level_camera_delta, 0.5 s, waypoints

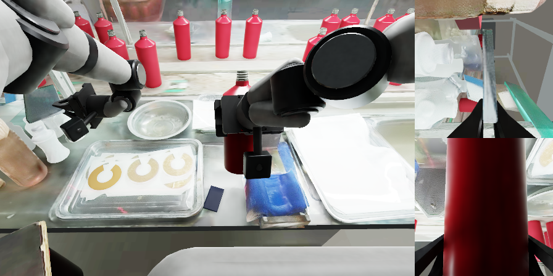R 70 284 331, -5 78 62, -100 0 -8, 74. L -383 309 433, -100 2 6, -2 -100 1, 9. Base. Camera 467, -1 70 71, 100 1 0

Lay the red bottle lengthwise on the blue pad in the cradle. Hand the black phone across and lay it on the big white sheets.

R555509484434509497460 L588478478501523500491 B500500500
